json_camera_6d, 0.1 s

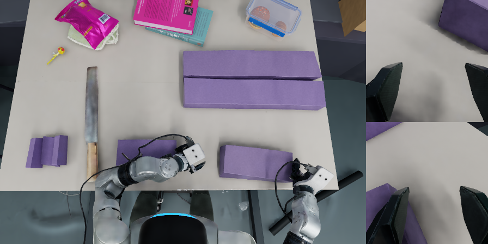R 411 146 802, 34 -61 72, 83 56 8, 48. L 52 109 803, 64 -17 75, 46 87 -20, 61. Camera 854, 4 -24 -97
{"right": {"position": [0.411, 0.146, 0.802], "rotation": [0.448, -0.568, -0.691, 0.827, 0.556, 0.079], "gripper": 0.048}, "left": {"position": [0.052, 0.109, 0.803], "rotation": [0.618, -0.470, -0.630, 0.457, 0.867, -0.199], "gripper": 0.061}}

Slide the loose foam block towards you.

{"right": {"position": [0.414, 0.152, 0.805], "rotation": [0.406, -0.594, -0.694, 0.865, 0.495, 0.082], "gripper": 0.048}, "left": {"position": [0.063, 0.102, 0.805], "rotation": [0.587, -0.467, -0.661, 0.472, 0.861, -0.190], "gripper": 0.062}}
